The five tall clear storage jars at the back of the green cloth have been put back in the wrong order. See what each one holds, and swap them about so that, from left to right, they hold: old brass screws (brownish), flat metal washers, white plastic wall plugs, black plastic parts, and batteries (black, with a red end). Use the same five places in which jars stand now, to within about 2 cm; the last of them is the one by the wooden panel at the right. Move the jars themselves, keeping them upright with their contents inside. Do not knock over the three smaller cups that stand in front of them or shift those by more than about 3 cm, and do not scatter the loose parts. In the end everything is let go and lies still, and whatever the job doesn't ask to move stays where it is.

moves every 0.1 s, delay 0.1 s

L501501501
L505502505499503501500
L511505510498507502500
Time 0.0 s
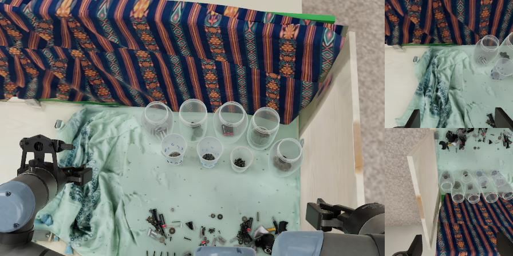C568 R561690292502588547400498509087 L426760332505586550600499492087

L519509517496513503500
L526513525495518503500
L533518532494523504500
L539523539494528504500
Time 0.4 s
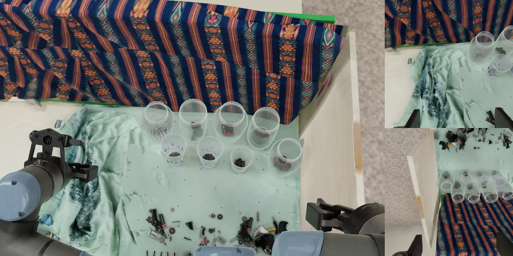C568 R561690292502588547400498509087 L431763336508588546598501481087

L545528545494532504500
L549534549494535504500
L552539553494538503500
L553545556494541502500
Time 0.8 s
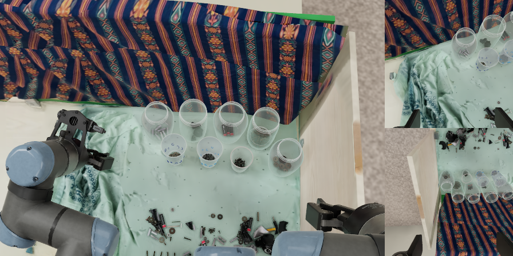C568 R561690292502588547400498509087 L441770348516591538589502455087

L553550558495542500500
L553555558496543499500
L551559558497543497500
L549562556499543495500
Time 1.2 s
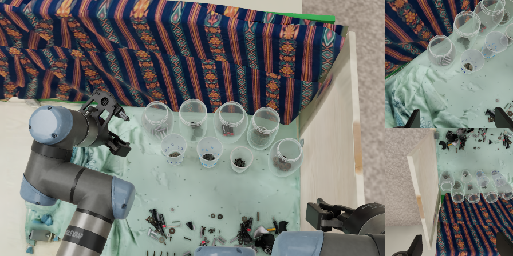C568 R561690292502588547400498509087 L454782362528593525568500427087

L546564554500542494500
L543565551501540493500
L538565547502537492500
L534563543503534491500
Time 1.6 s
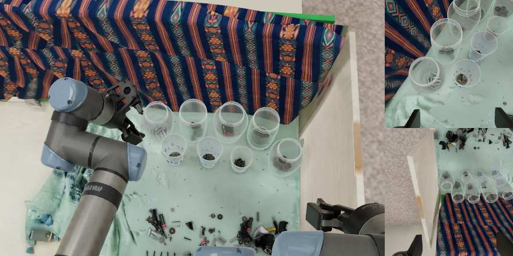C568 R561690292502588547400498509087 L464798375539591513539497408087

L529559538504531491500
L525553532504527491500
L520546527504523492500
L516537521503518493500
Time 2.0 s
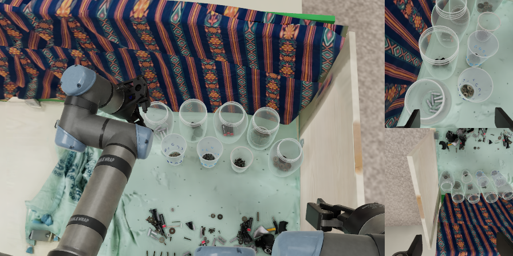C568 R561690292502588547400498509087 L471812383548588505515498401087

L511527516503513495500
L507518510502508496500
L504510506501504498500
L502505504
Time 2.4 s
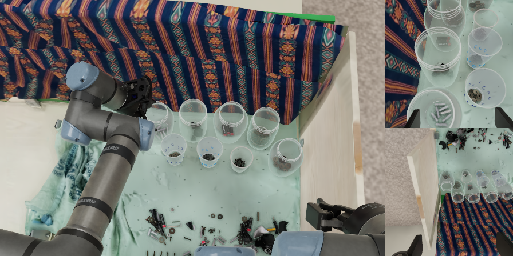C568 R561690292502588547400498509087 L473818387552586502504499400087

L501502503
L500501502
hold
hold
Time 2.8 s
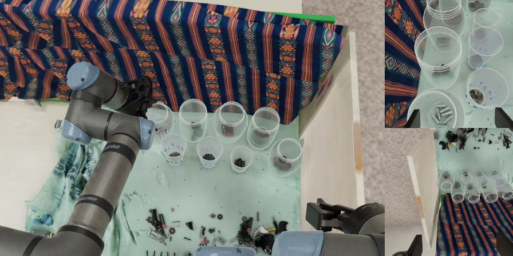C568 R561690292502588547400498509087 L473819387552585502504499400087

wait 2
R502501505497494497460 L500505500500500500460
R505503510494488494460 L501510500500500500460
R507504515491483491460 L501516500500500500460
R509505519490479489490 L501520500
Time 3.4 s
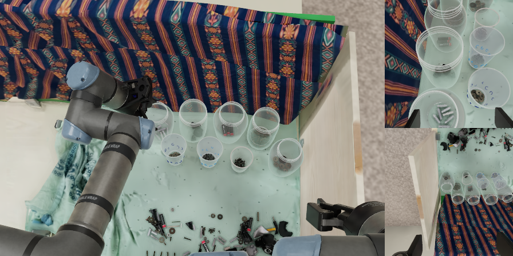C568 R562690293502590545400501503074 L473820388552585502504500400074

R510506522489478488462 L501522500500501500460
R510506524488477488476 L501523500500501500471
R510506524488476487489 L501523500500501500482
R510506524488476487488 L502524500500500500482
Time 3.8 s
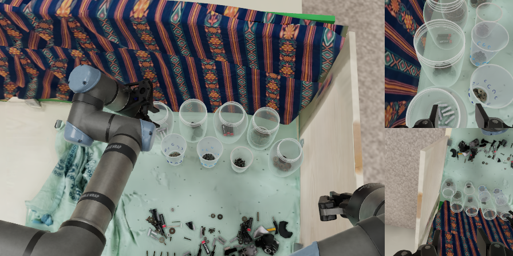C568 R564692298504593537402510484039 L473825388552585502504500400035

R510506524488476487500 L501520499500500500495
R511506523488476487500 L501517499
R510505523488476487500 L501512498500500500470
R511505523488476487500 L501509498500500500470
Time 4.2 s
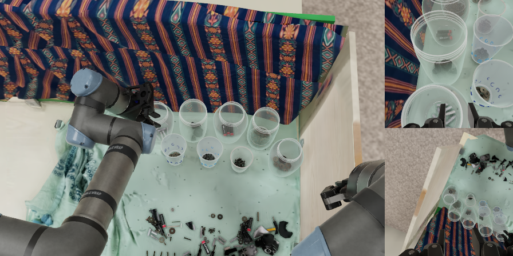C568 R566693303508596529409518463036 L473829388552585502504500400030

R511505522487476487500 L501506498499500500470
R511505522487476487500 L501504499
R510505522487476488500 L501502499499500500484
R510505522488475488500 L501502499499500500493
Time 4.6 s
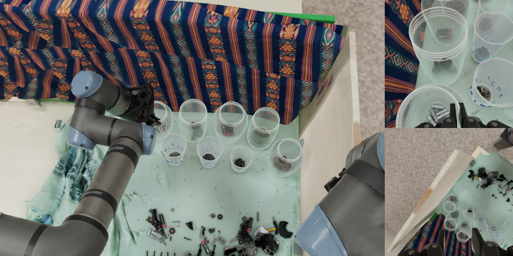C568 R569695309513597521421523444036 L474830388552585502504500400007

R510505522488475488500 L500496499500500500493
R511505522488475487500 L500490498500500500493
R511505522488476487500 L500484498
R511505522487476487500 L500478499
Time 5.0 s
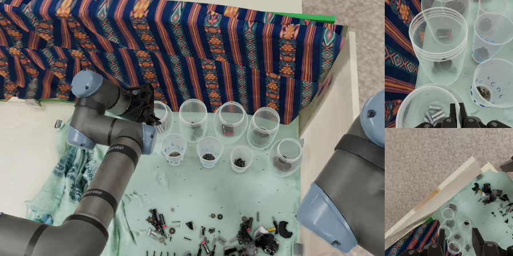C568 R571696314520597515437524427036 L474830388552585502504500400007

R511505523487476487500 L501474500
R511505523487476487500 L501473500
R511505523488476487500 L501473500
R510505522488476488500 L500473499
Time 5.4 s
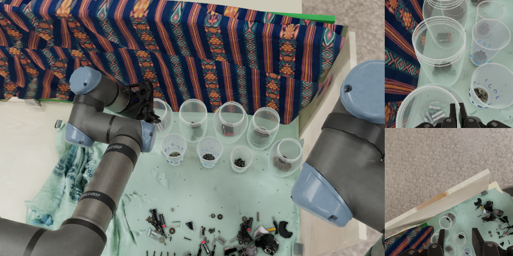C568 R573697319528595510455522413036 L474824388552585502504500400007

R508504517491481491500 L500479499
R507504516491482491500 L500480499
R507504515491484492500 L500481499
R507504514492485492500 L501482499
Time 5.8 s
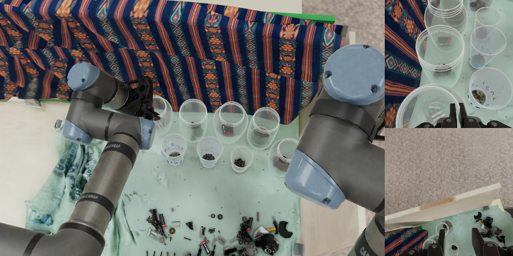C568 R575698323535593508472518406036 L474819388552585502504500400007

R507504514492485492500 L501482500
R507503514493486492500 L501483500
R506503513493486493500 L501484500
R505503512494488494500 L500485499
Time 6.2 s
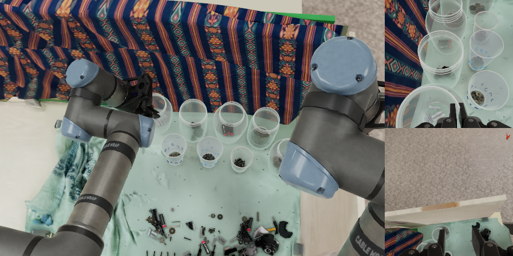C568 R577699327540591506485514402036 L474816388552585502504500400007

R505503511494489494500 L500486499
R505503510494490495500 L500487499
R504502509495490495500 L500488499
R504502508495491496500 L501489499
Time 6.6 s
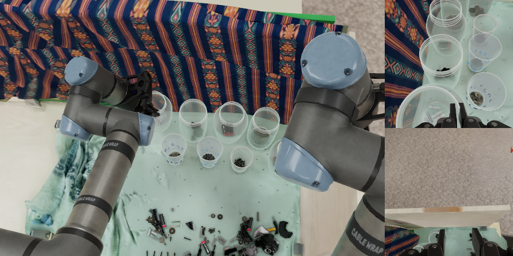C568 R578699329544590506494510401036 L474813388552585502504500400007

R504502508496492496500 L501490500
R503502507496493496500 L501491500
R503502506497494497500 L501492500
R502501506497495497500 L500492499
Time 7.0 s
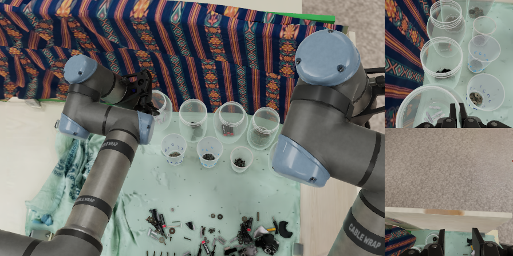C568 R579700331547588506501506400036 L474811388552585502504500400007

R502501505497495497500 L500493499
R502501504498495497500 L500493499
R502501505498495498500 L500493499
R502501504498496498500 L500493499
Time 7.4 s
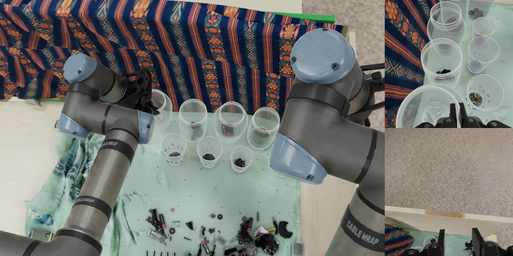C568 R579700332548587506505504400036 L474810388552585502504500400007

R502500503498496498500 L500493499
R502500503498496498500 L501493499
R502500503498496498500 L501493500
R501501504498496498500 L501494500
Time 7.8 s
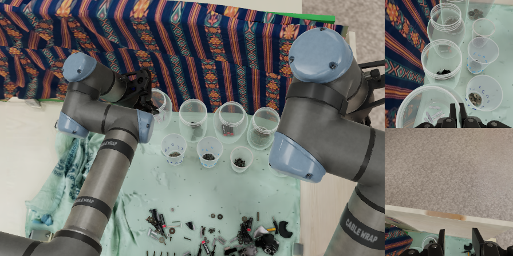C568 R580700333549587507509503400036 L474809388552585502504500400007

R501501504498496498500 L501494500
R501501504498496497500 L500494499
R501500503498496498500 L500494499
R501500502498497498500 L500495499
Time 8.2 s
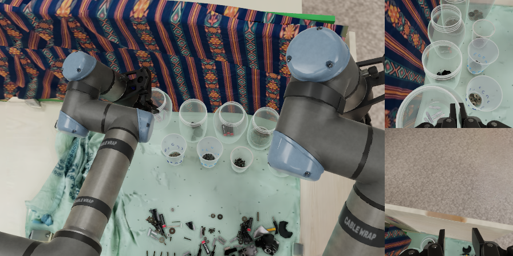C568 R580701334551586507512501401036 L474808388552585502504500400007

L500496499
L500496499
L500497499
L501497499
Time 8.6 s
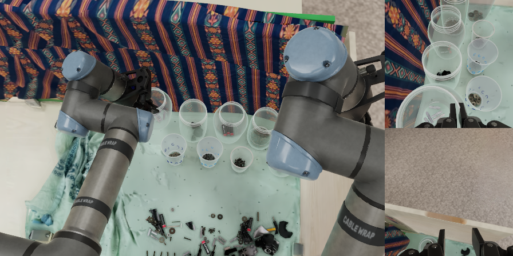C568 R580701334552585507514500401036 L474807388552585502504500400007

L501498500
hold
hold
hold
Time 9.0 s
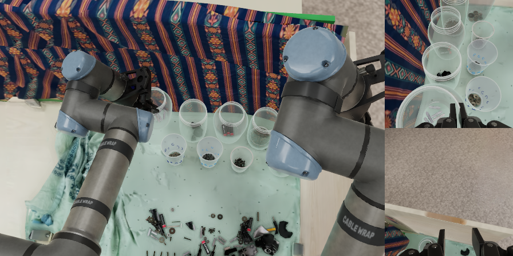C568 R580701334552585507514499401036 L474807388552585502504500400007

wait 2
L491498499
L467490494500502501494
L434478486500503502494
L398463473500505503494
L370450456500506502494
L391457460500505502494
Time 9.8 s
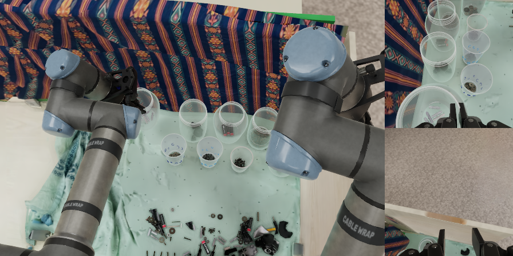C568 R580701334552585507514499401036 L457801384551586500501500400007

L384451445500505501494
L417464456500504500494
L410458442500505499494
L411455432500505498494
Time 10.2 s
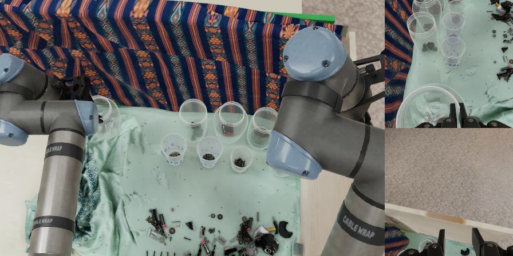C568 R580701334552585507514499401036 L432790371550586498496500400007

L415455427500505498494
L431461435500504497494
L453473452500503498494
L472483470
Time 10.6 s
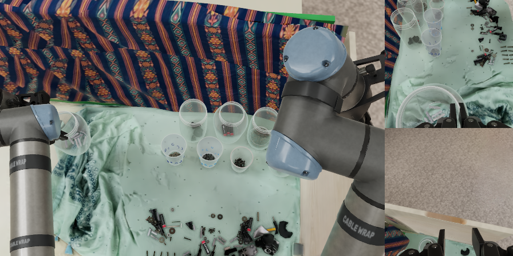C568 R580701334552585507514499401036 L414780355552586496492500400007

L486491484
L493496492
L496498496
L498499498
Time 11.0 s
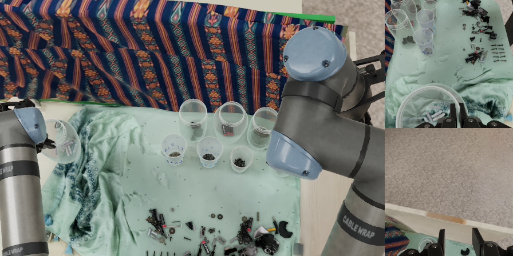C568 R580701334552585507514499401036 L411778351552585496492500400007

hold
hold
hold
hold
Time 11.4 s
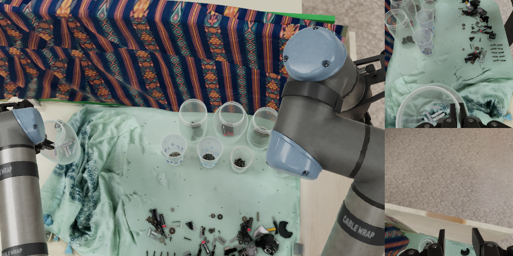C568 R580701334552585507514499401036 L411778350552585496492500400007

hold
R501506507
R502523525500501501500
R503551552500503501500
R501587580500506501500
R501578570500505501500
R495608584500507501500
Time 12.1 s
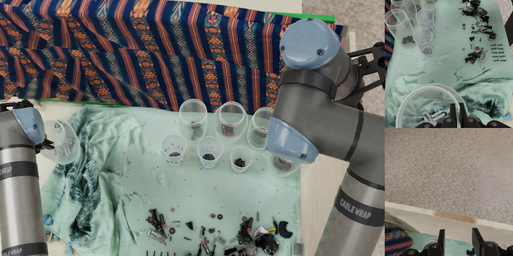C568 R580713347551586505511500401036 L411778350552585496492500400007

R494585563500505501500
R487618574500507501500
R488593555500505501500
R479628562500507500500
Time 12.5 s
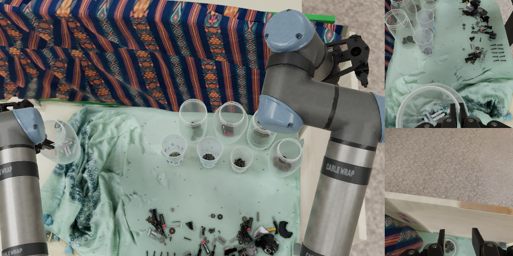C568 R578737364551586503506500400036 L411778350552585496492500400007

R482601545500505500500
R472633547500507500500
R476604533500505500500
R467631531500507500500
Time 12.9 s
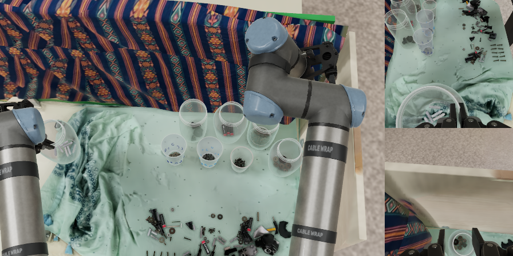C568 R572764376551586500501500400036 L411778350552585496492500400007

R474601521500505499500
R467621515500506499500
R463627507500506499500
R470603503500505499500
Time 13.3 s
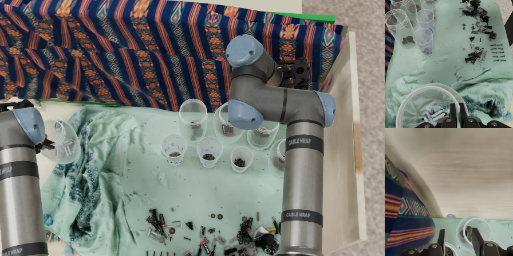C568 R565792381551586498496500400036 L411778350552585496492500400007

R471597497500505499500
R477574495500504499500
R484552495
R489533496
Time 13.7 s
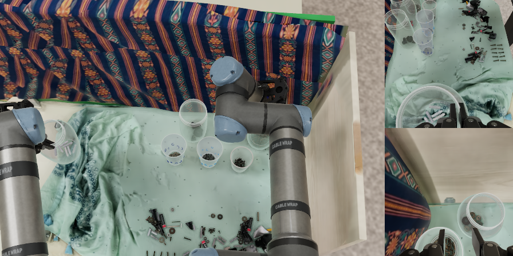C568 R559813380552585496492500400036 L411778350552585496492500400007

R494518497
R497510498
R498505499
R499503499
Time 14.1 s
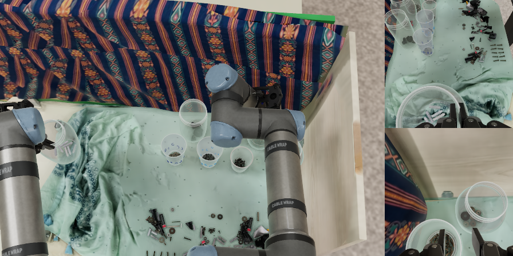C568 R557817380552585496492500400036 L411778350552585496492500400007

R499502500
hold
hold
hold
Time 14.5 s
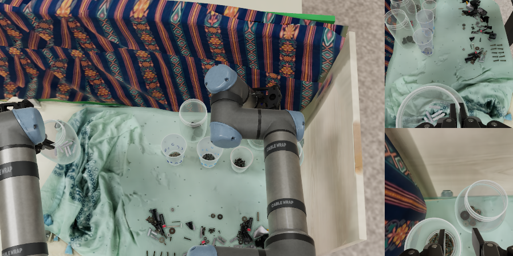C568 R557818380552585495491500400036 L411778350552585496492500400007

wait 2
R500505500500500500494
R500511500500500500494
R500517500500500500494
R500522499
R499524499
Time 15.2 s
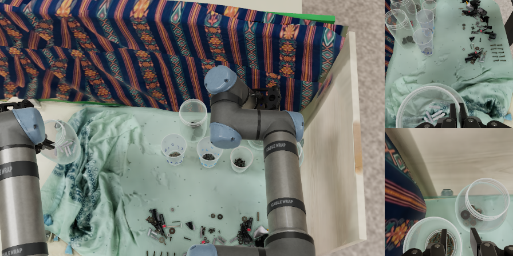C568 R557821380552585495491500400030 L411778350552585496492500400007

R499525499
R499525499
R499520499
R500516499
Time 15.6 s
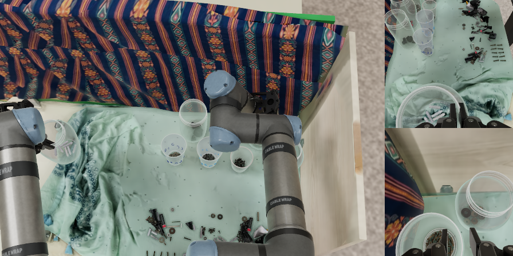C568 R557826380552585495491500400030 L411778350552585496492500400007

R500512500
R500509500500500500470
R500507500500500500470
R500505500500500500470
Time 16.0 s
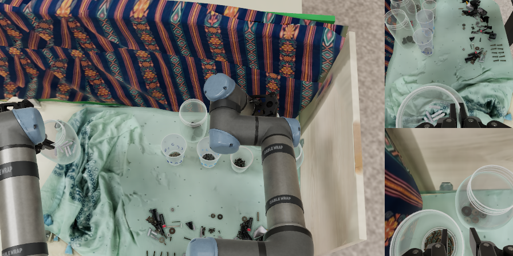C568 R557829380552585495491500400030 L411778350552585496492500400007

R500503500
R500496499500500500482
R500489499500500500493
R500483499500500500493
